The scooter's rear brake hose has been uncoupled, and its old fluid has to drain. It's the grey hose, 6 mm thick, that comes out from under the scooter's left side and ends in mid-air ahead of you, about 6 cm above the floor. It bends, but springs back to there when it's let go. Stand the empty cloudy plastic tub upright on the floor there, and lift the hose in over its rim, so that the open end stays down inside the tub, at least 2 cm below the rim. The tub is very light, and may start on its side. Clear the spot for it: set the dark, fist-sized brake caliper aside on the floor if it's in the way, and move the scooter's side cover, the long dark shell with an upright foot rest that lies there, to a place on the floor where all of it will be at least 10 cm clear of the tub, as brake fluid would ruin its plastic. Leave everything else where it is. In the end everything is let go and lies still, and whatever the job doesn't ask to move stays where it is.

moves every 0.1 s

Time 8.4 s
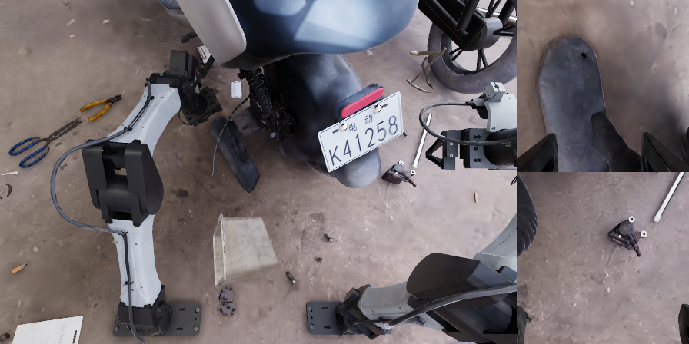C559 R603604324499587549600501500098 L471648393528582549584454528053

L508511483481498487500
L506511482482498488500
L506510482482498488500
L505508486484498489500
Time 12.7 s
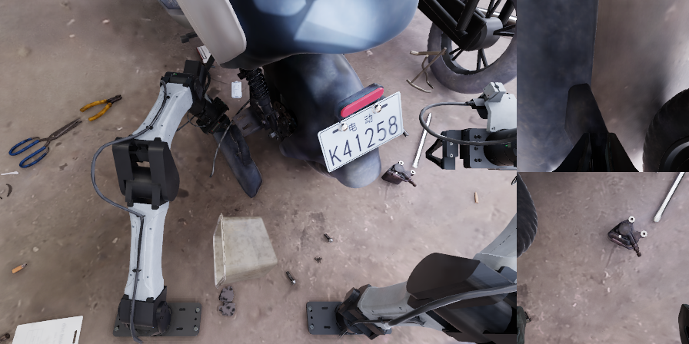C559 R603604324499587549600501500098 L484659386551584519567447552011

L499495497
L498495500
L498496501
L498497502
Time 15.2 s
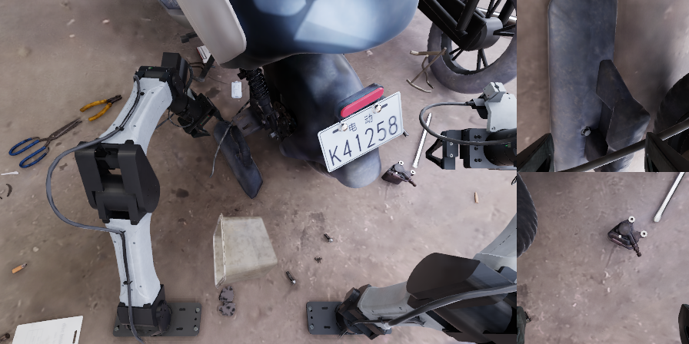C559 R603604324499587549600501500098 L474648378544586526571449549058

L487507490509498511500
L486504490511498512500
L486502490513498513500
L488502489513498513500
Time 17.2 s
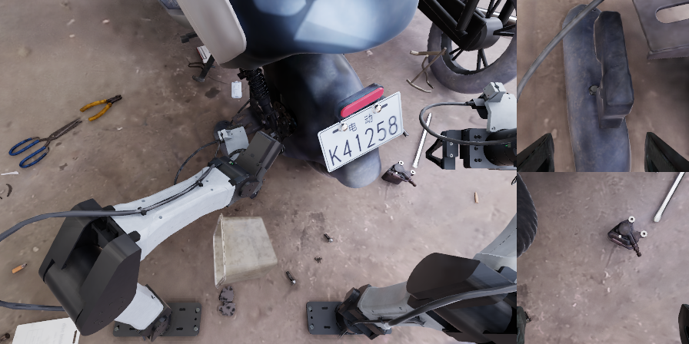C559 R603604324499587549600501500098 L495646351486565575594485531058

L505520508506493506500
L504517507506494505500
L504516507506495505500
L504516507505495505500
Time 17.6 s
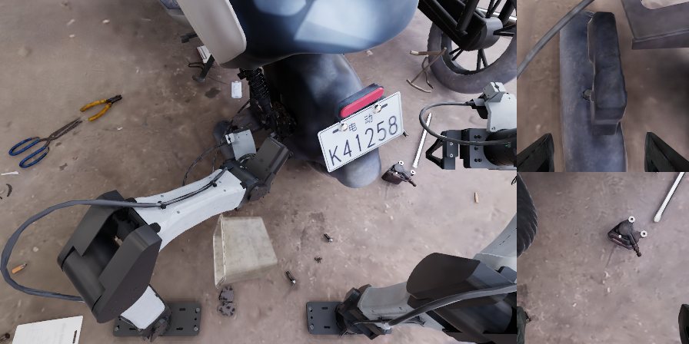C559 R603604324499587549600501500098 L497649352482560578594486533058

L504516506504495505500
L504517506504496505500
L502513505503496503500
L501510505503496502500
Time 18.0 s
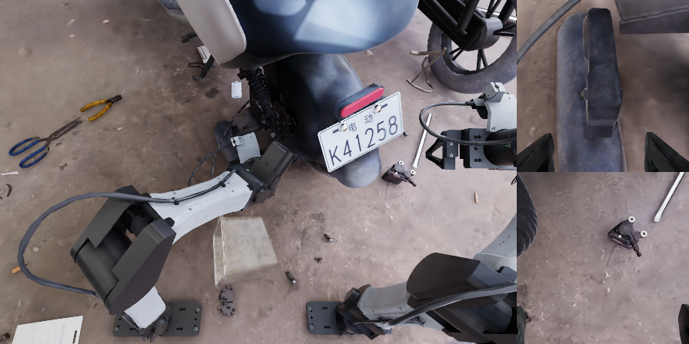C559 R603604324499587549600501500098 L498651353479558579593488533058

L499509504502497502500
L500510503501497502500
L500510502501497502500
L499511502500497502500
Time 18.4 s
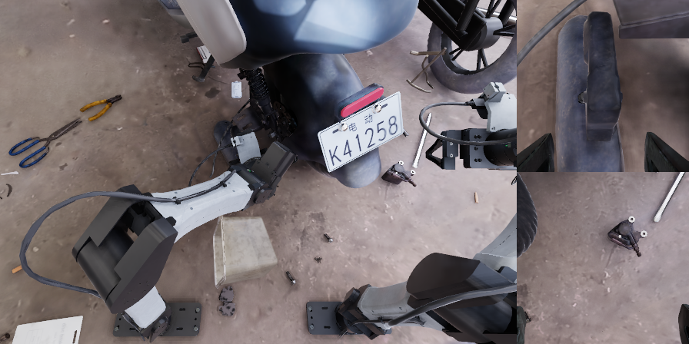C559 R603604324499587549600501500098 L498651353478557579593488534058

L499509502
L500505501
hold
hold
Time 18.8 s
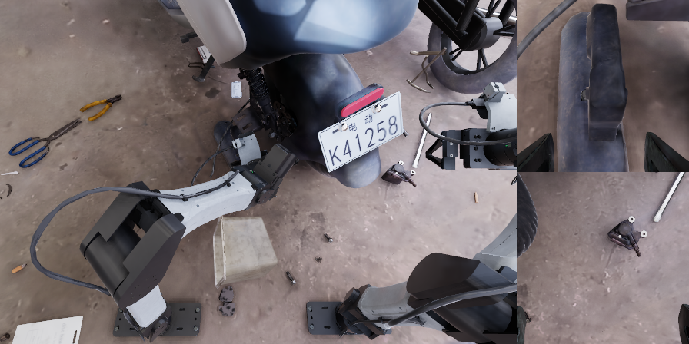C559 R603604324499587549600501500098 L498653354476557579593489536058

hold
hold
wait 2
L498506507
L496511515
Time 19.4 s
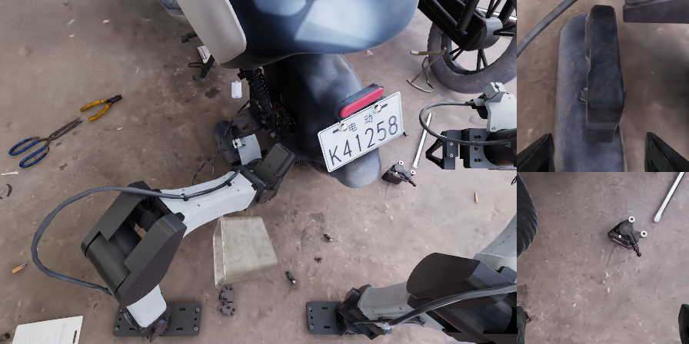C559 R603604324499587549600501500098 L498654354476556579592489536058

L495514520
L494513522
L495510520
L498508518
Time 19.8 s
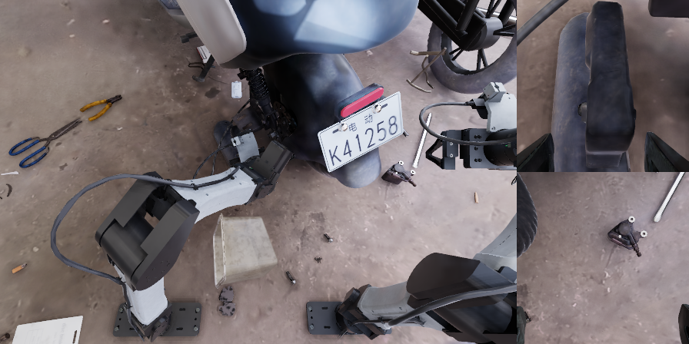C559 R603604324499587549600501500098 L496658360474556579592490538058

L500506514
L500505511
L500504508
L501502505
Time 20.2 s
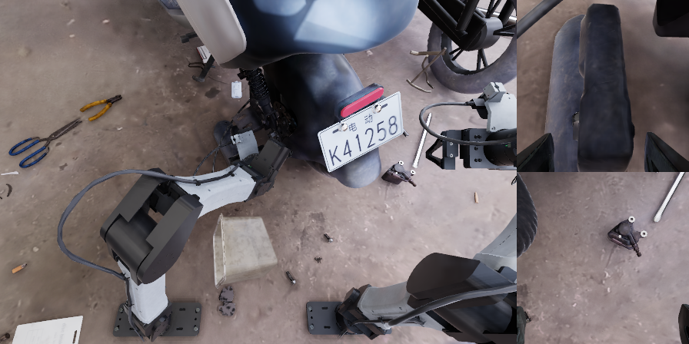C559 R603604324499587549600501500098 L496659362474555579592489538058

L500502504
L500502503
L500503503499502500460
L500503502499502500460
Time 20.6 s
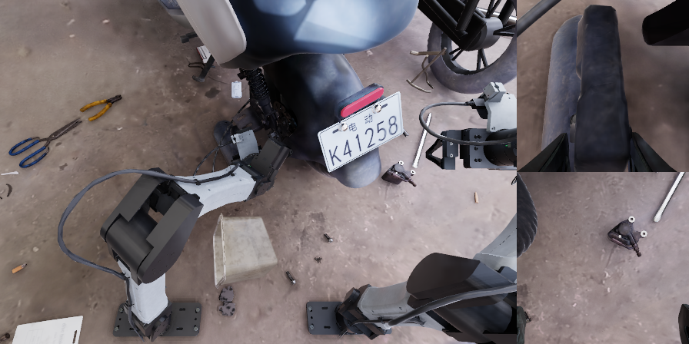C559 R603604324499587549600501500098 L496659363475555579592489537036

L499502502499501500471
L499503501499501500478
L499503500499501500478
L500503500499501500478
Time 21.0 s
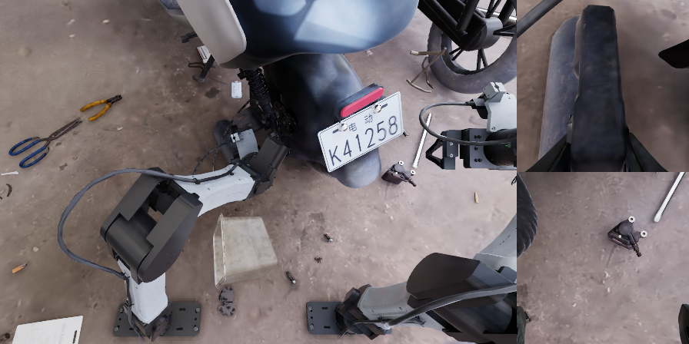C559 R603604324499587549600501500098 L496659363476555580592489536033

L491499496
L482496492499502500490
L469496491499504500490
L459496491499506500490
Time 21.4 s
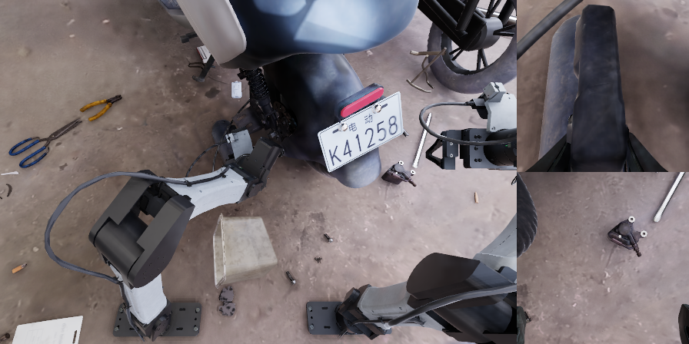C559 R603604324499587549600501500098 L491659362478556580594489533033

L456496497499506500490
L459496503499507500490
L466496512500507500490
L472496516501507499490
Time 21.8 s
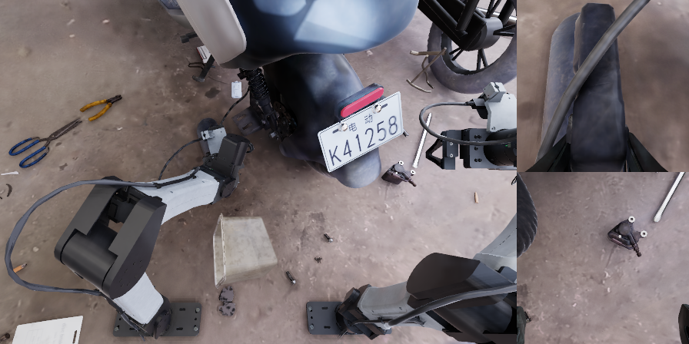C559 R603604324499587549600501500098 L477659365482557580595489529033

L483496512501506499490
L488496512501506499490
L492496513501505499490
L492496514502504499490
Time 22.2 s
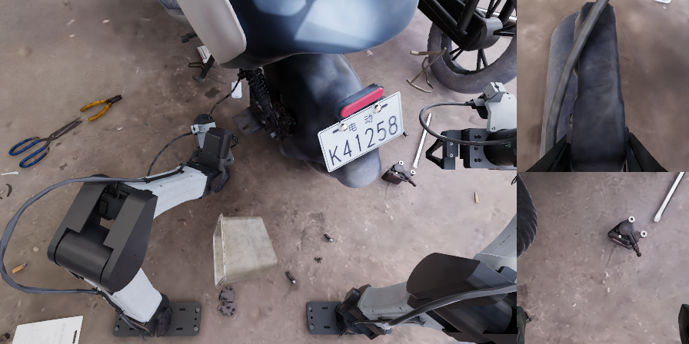C559 R603604324499587549600501500098 L472659369485558580596490525033

L492496515502503499490
L496496511
L496497510
L497498509
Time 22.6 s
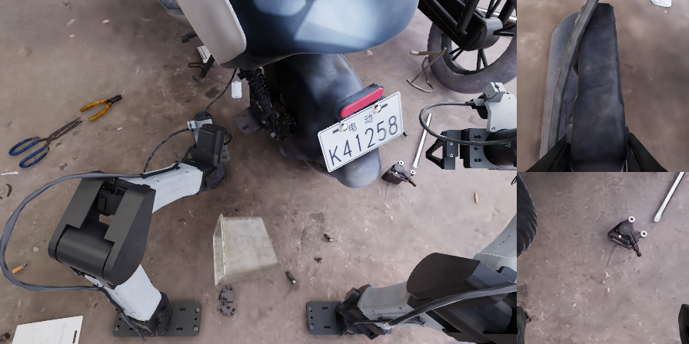C559 R603604324499587549600501500098 L469659372487557581597490523032

L496499510
L495500510501501499490
L494501509
L495502508
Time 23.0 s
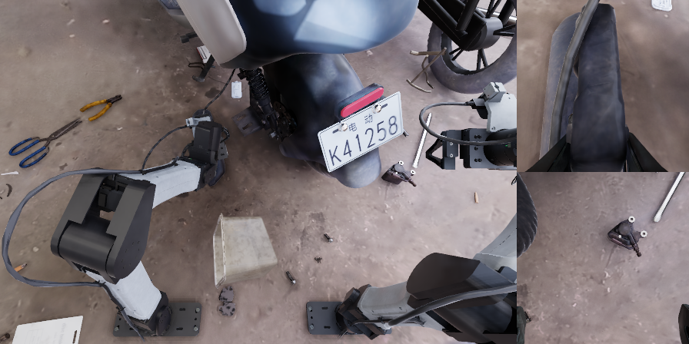C559 R603604324499587549600501500098 L468659374488557581597489521032

L497502505
L498502503
L499502501
L499502501
L499502501
L499502501
L499502501
L499502501
L499502501
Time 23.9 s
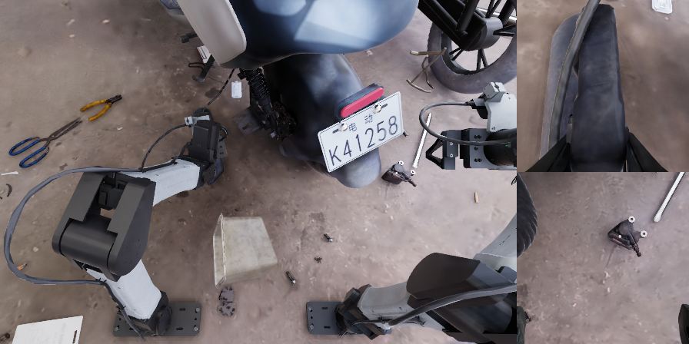C559 R603604324499587549600501500098 L467659375489557582597489521032

L499502500
L499502499
L499502499
L500502499
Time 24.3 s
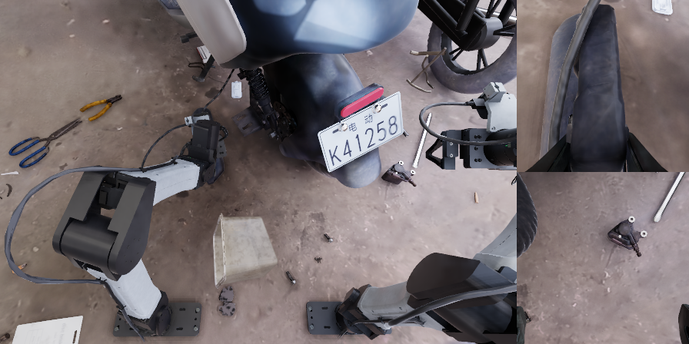C559 R603604324499587549600501500098 L467659376489556582597489521032

R493502492501503500460 L494496488503499500490
R486505484503506500460 L489490478506499501490
R479506476504510499460 L483490465507500502490
R476500473506511497472 L478490457505500503490
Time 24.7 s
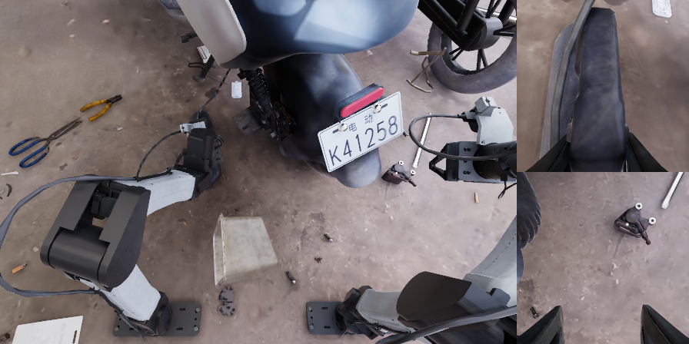C559 R599608318500587549600503495044 L465659369489552584597487520032

R482496481506510496482 L480489465504499503490
R484500482506511498495 L479488467504499503490
R484505481505512499500 L477487466505499503490
R484508481504511499500 L478487467505499503490
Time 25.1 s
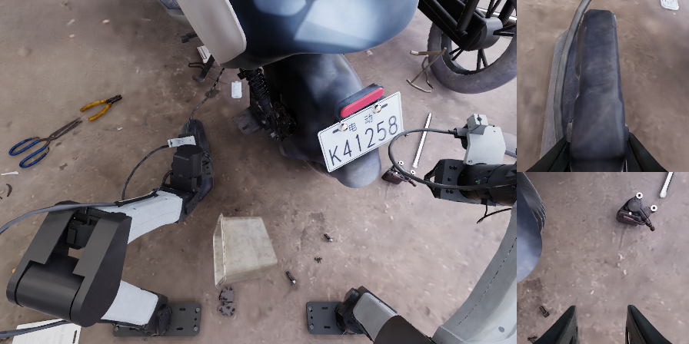C559 R592609311506585552599501486032 L459659358489551585597488519032

R479504479505511499500 L472486469505499503490
R476504478505510498500 L468485473506499503490
R476506479504509499500 L467484475506499503490
R475506480503508500500 L463484479506500503490
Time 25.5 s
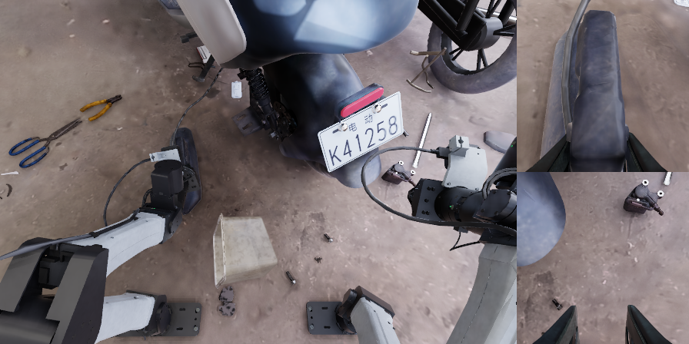C559 R582610303511582556598501480032 L450658349490550586597487519032

R474506482502506501500 L461484483506501504490
R479507485501505501500 L465483488506501504490
R480508486500504501500 L464483490506501504490
R481508486499504501500 L461483491506501504490
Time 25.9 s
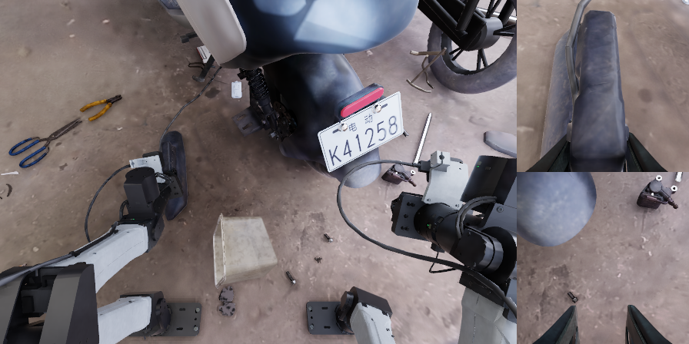C559 R573611298510580559598502482032 L440658345493550587598485516032

R486507490498503501500 L466483493506500505490
R488507490498503501500 L462483493505499505490
R488506491498503501500 L461483494505500506490
R490505492 L465483496505499506490
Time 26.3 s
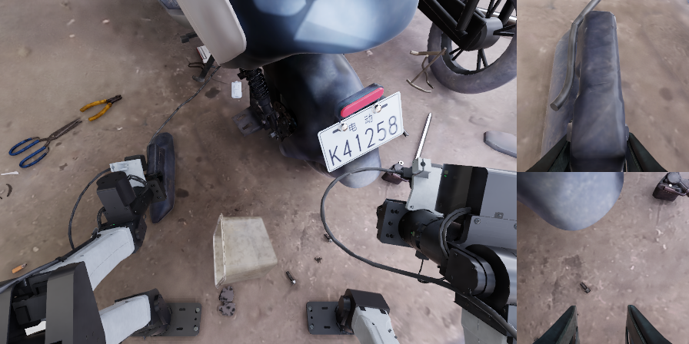C559 R566612296506581558599503486032 L430658342497549587598484512032

R490504492498502501500 L459483497505498506490
R490505493498502500500 L453483499504497506490
R491504493499501500500 L453483501504496507490
R490504494499500500500 L448485501503495507490
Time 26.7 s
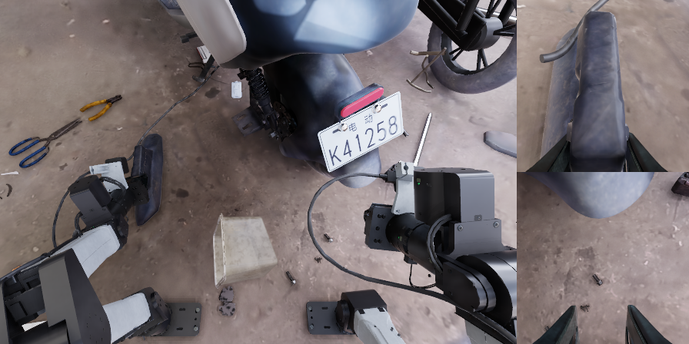C559 R561613295502582557599505490032 L420658341499549587598482511032

R491504494499501500500 L450486501503497507490
R491504495 L453486501502498507490
R489505495498501500500 L464495500499498507490
R488505495498501500500 L476504501495498506490
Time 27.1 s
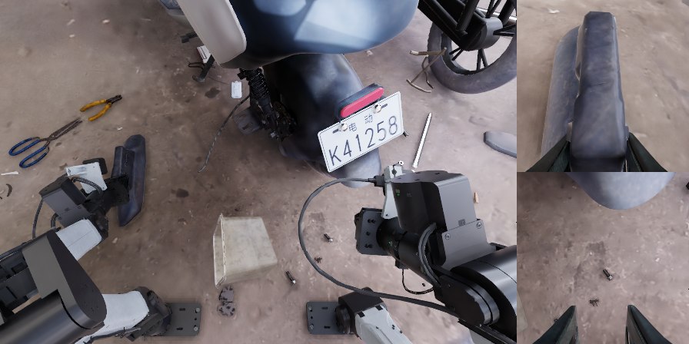C559 R555614293497583556600506496032 L407658340496549587598483514032

R483506496497500500500 L490504502496500505490
R481506497497500500500 L499503501496501504490
R478505498497501500500 L502502498497501502490
R476504498497502500500 L502502497497500502490
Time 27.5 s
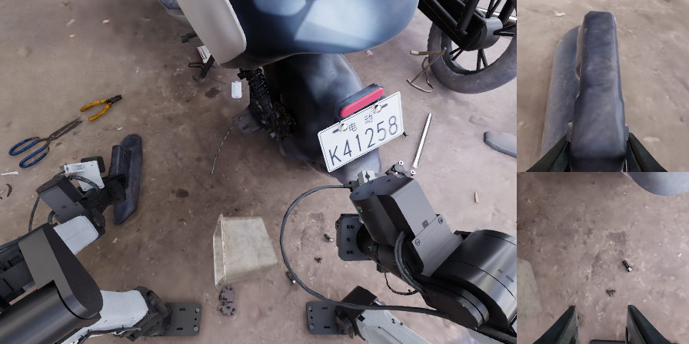C559 R546616291491586551600507505032 L405658341495549587598486514032

R471503499497502501500 L502501497497500501490
R468500500498502502500 L502501497497500501490
R474497502500504503500 L502501497497500501490
R472496502500504504500 L503501498
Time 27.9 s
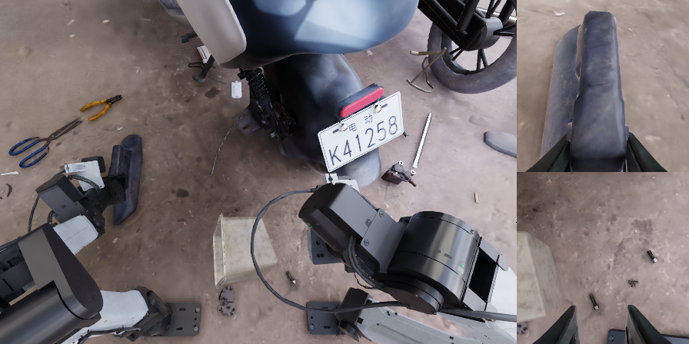C559 R534618289489589544599508509032 L405658341495550586598488513032

R469495503499504504500 L502501498
R461495504499503505500 L501501498
R471495505500503504500 L501502498
R469496504499503505500 L501502499
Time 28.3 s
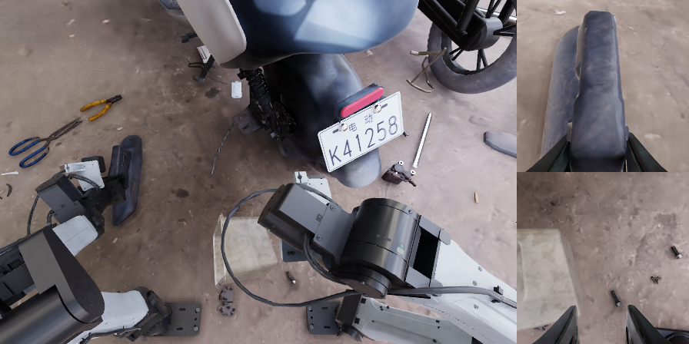C559 R524620289489591540599509508032 L405658341494551586598488513032

R466495503498502506500 L500502499
R457493502497501507500 L500502499
R466496501498501506500 L500502499
R465498500497500505500
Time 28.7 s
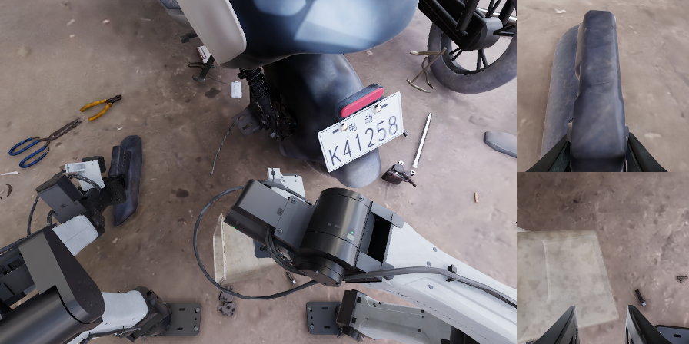C559 R512620289486592536599512508032 L405658341494551586598488514032

R464498499496500506500
R458497500495500506500
R465499500496500505500
R470500499497500505500
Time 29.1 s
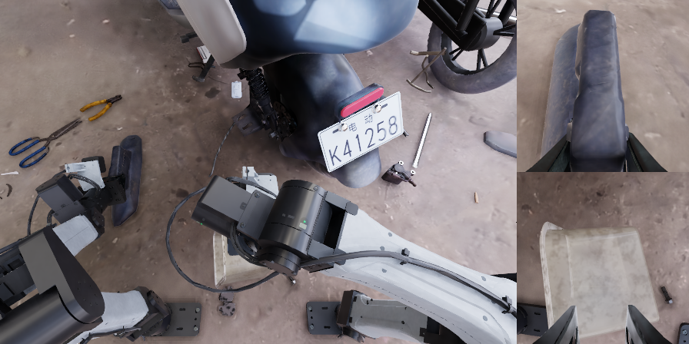C559 R501621289483593531598515508032 L405658341494551586598488514032

R475500498497500505500
R476499499498500505500
R478500500498500504500
R481500500498499503500
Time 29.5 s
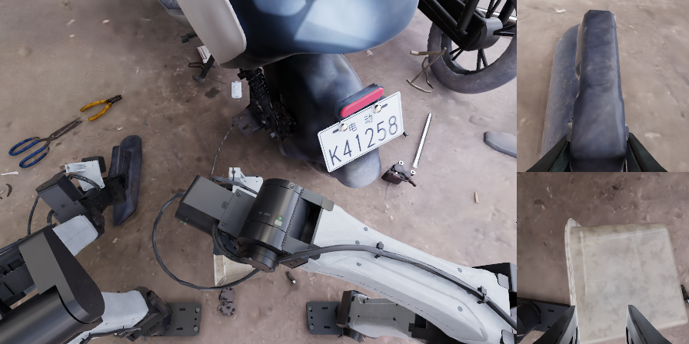C559 R495622289480594528598518508032 L405658341494551586598488514032

R484499499499499503500
R486498499
R487497499499500503500
R487498500
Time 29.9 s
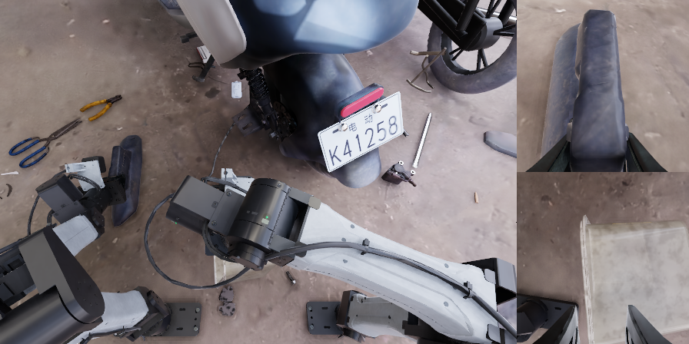C559 R492623288479594526598520509032 L405658341494551586598488514032

R487498500
R490498500
R493497500
R495496500
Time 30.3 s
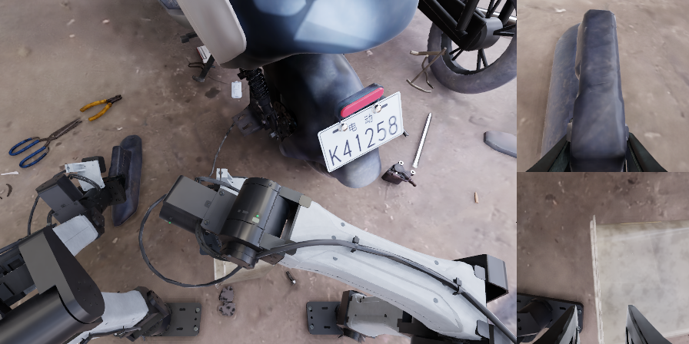C559 R490623288478594525598520508032 L405658341494551586598488514032

R496496500
R496496500
R497496500
R497498501
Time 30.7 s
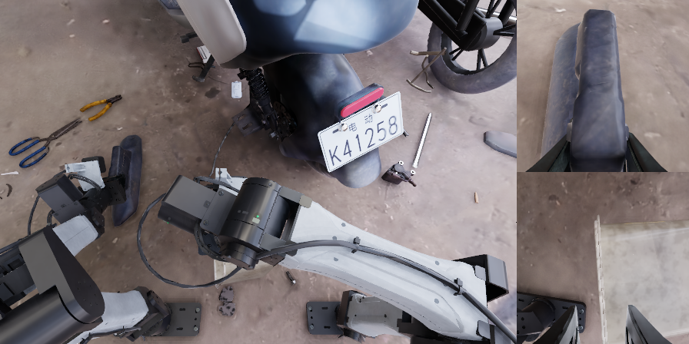C559 R489623288477594525597521508032 L405658341494552586598488514032

R499499501
hold
hold
hold
hold
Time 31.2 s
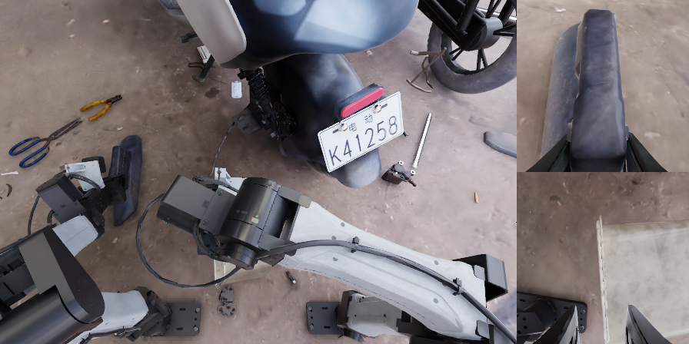C559 R489623288477594525597521508032 L405658341494552586598488514032

R499511499500498501500 L500500500500500500527
R498521497 L500500500500500500527
R498528495501497501500 L500499501501501500521
R499526493501496502500 L499490506504502503500
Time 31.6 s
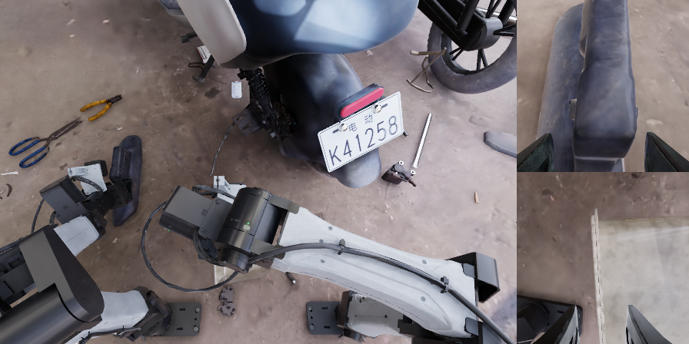C559 R488630287479595524598520509032 L406662339494556583597485517058

R498515495502497504500 L499477496506503504500
R498508498502498505500 L500468484505503504500
R499503499502498504500 L501468483505503503500
R501503499 L510473479504503505480
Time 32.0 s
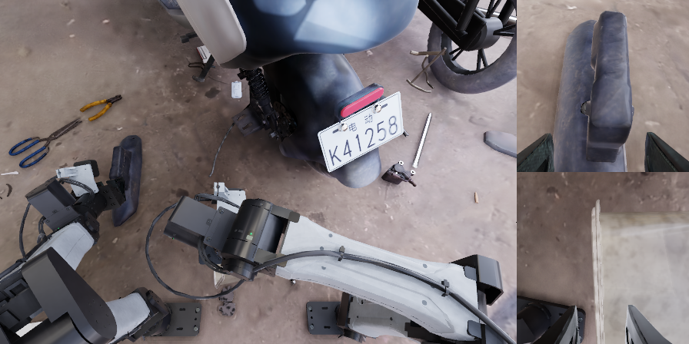C559 R487632287474593526597524511032 L405654335491552585598488518054

R503503498 L521483476502503505480
R504504497 L533493477500503508490
R505504497 L539495484500502511500
R505504497 L542499497496503511500
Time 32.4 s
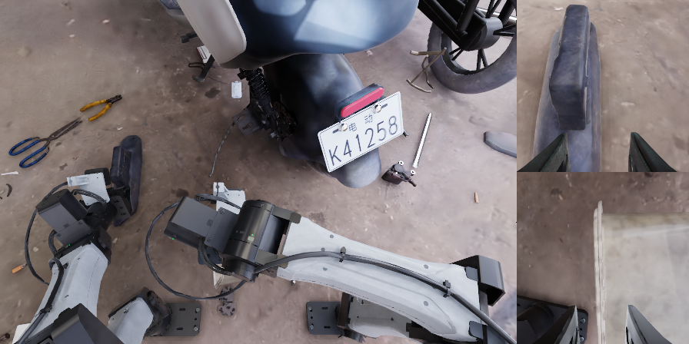C559 R487632287473593526596525511032 L416652329491552585599494514039

R505504497 L539500504494502509500
R505504498499499498468 L533498510492501507500
R504504499499499498468 L530496513491500505500
R503503499499500498487 L517491512494499504500
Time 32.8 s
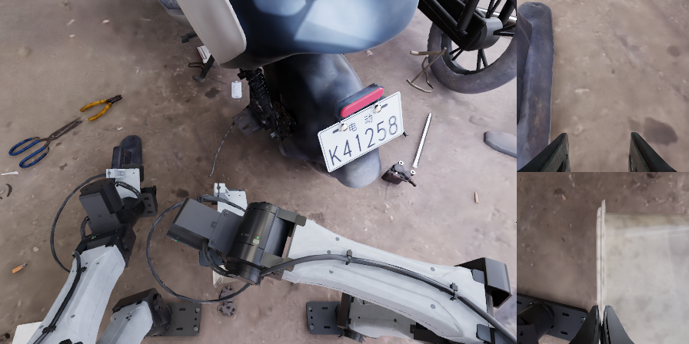C559 R487632286471592527596526513005 L431655331495560580600501506039

R504506499498500497500 L517487516494499503500
R504506499498500497500 L521489517493500502500
R504506499498500497500 L527490519492503502500
R504505498498500497496 L531489521492504502500
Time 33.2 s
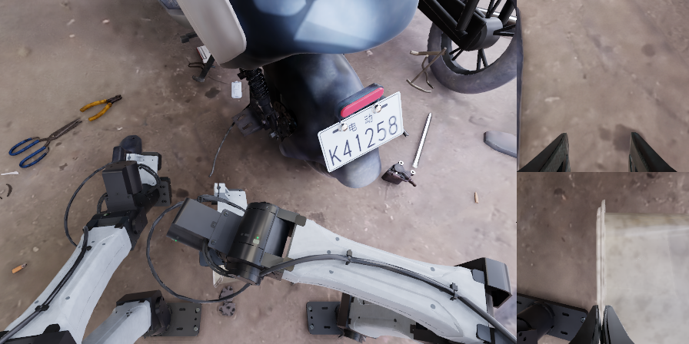C559 R487632286471592527596526513005 L440654336498568574600502501039

R503505498498500497496 L530490521491503501500
R502504498 L532490521491504501500
R502504498 L533491521491504501500
R502504498 L534492520491504501500
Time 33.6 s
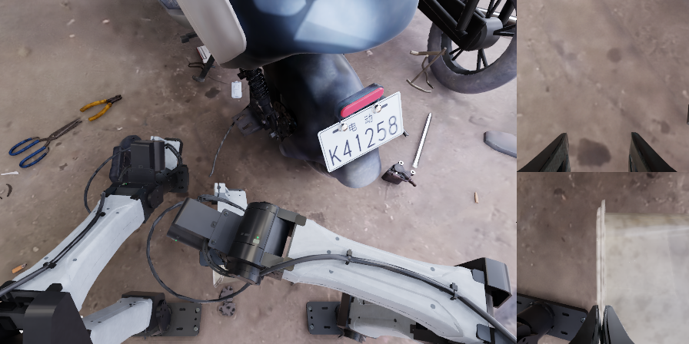C559 R487632287471592527596526512005 L450653342502575566600503495039

R502504499 L530492517492504501500
R502499499 L528492516492504500500
R502496499 L525492514492503500500
R502493499 L524493514493503500500
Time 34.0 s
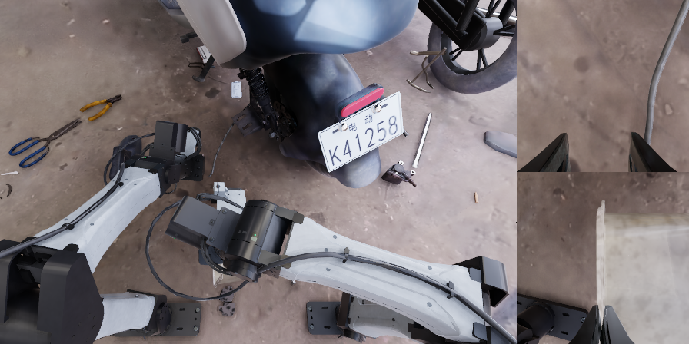C559 R486632287472593526596525512005 L462652349506582557599502488039

R503492498 L518494509495502501500
R504490498 L514495507495502501500
R503488499 L512494507496502501500
R501487500 L513493509497502500500
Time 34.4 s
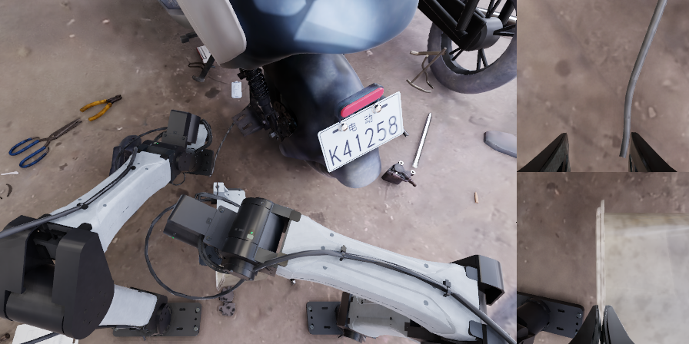C559 R488632286475594524597522512005 L467653351507585552599501485039

R500485501 L512493507
R499485501502500503496 L511493506499502500500
R498484502503500504496 L510493507499502500500
R496483503503500504496 L510492508499502500500
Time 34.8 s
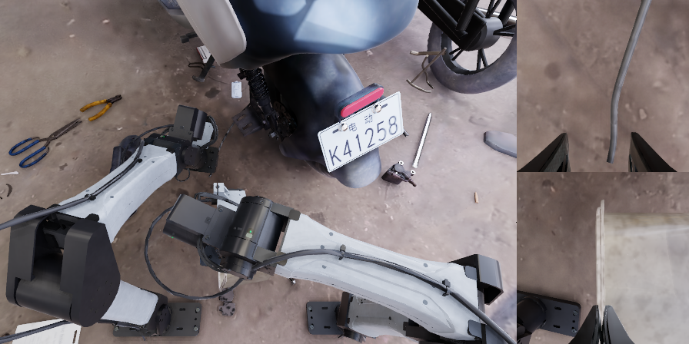C559 R488632286477594523597521512005 L470653352507587549599501484039

R496482503503501504496 L510492508499502500500
R496482503503501505496 L509493506
R494482504503501506496 L506493505
R493483504504501506496 L504494504
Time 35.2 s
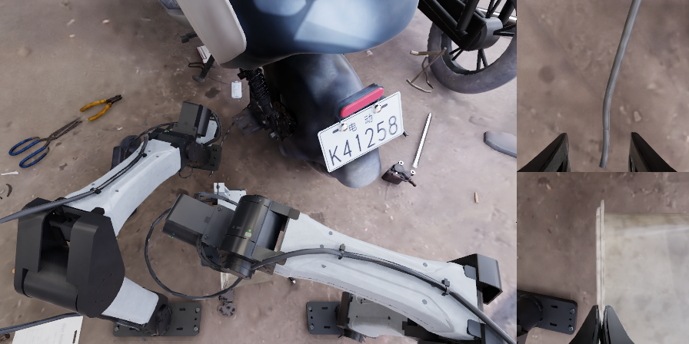C559 R489631285479595523597519512005 L471652353507588547598501483039

R493483504504501506496 L503493504
R492483504504501507496 L503493505
R492483504504501507496 L503493505
R492484504504501507496 L503493505
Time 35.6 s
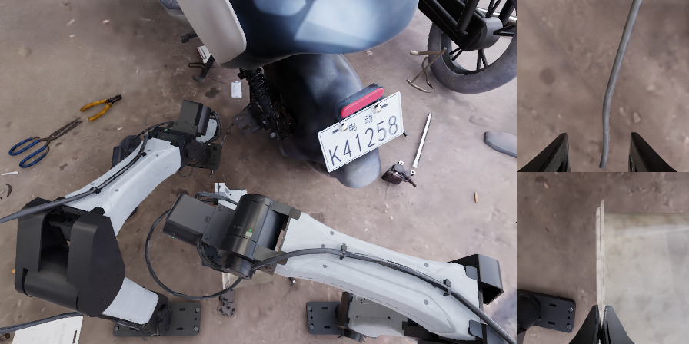C559 R490631285479595522597519512005 L471651354508587548598501483039

R492485505504501507496 L502496503
R494488504503501505496 L502499501
R496491504503501504496
R497493503502501503496
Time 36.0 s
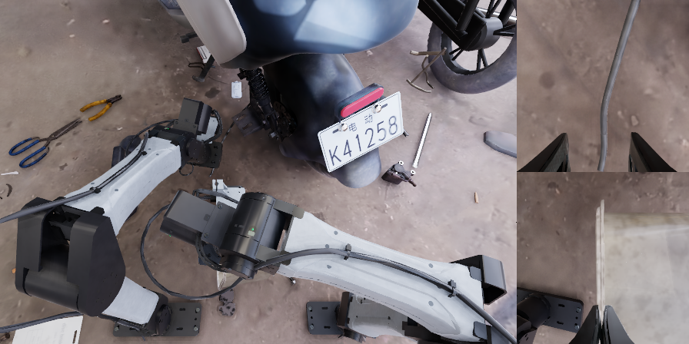C559 R488628286476594524597522513005 L472651354508587549598501482039

R499496502502501502496
R500497501
hold
hold
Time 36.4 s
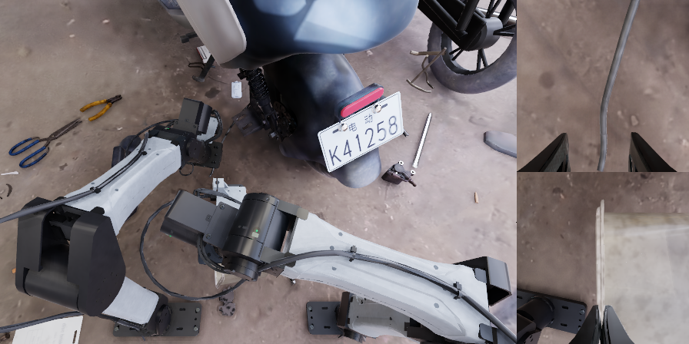C559 R488627286474593526596523512005 L472651354508587548598501482039

hold
hold
L502509506500495500500
L504517512500490499500
L504522517500487499500
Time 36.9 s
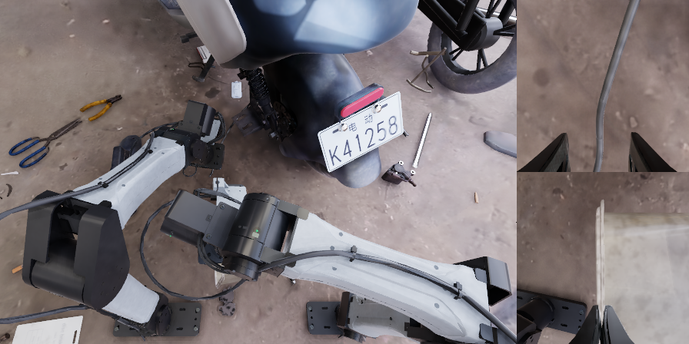C559 R488627286474593526597523512005 L473655355506589546599500486039

L503519521502485499500
L502511522504485500500
L502507522506486500500
L501503518506489500500
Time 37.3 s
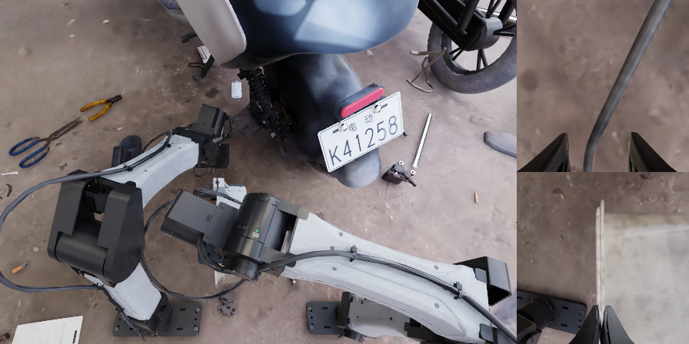C559 R488627286474593526597523512005 L475662359501589545600500497039

L499503515505490500500
L498499511504493500500
L498497510504495500500
L498495507504497500460
